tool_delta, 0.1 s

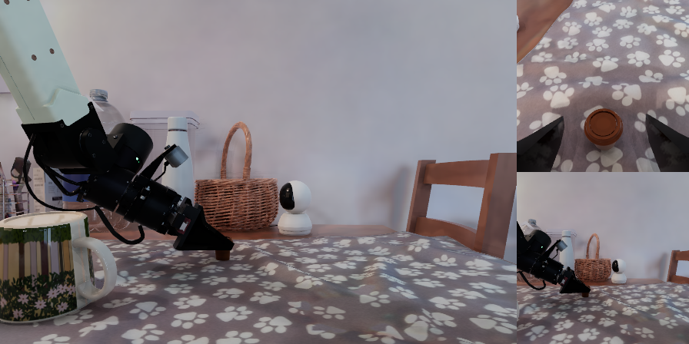R -57 97 499, 83 48 29, 33 0 -94, 65. Camera 131, 0 0 100, 100 1 0

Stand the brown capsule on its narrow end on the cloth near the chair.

R508500471500500500501
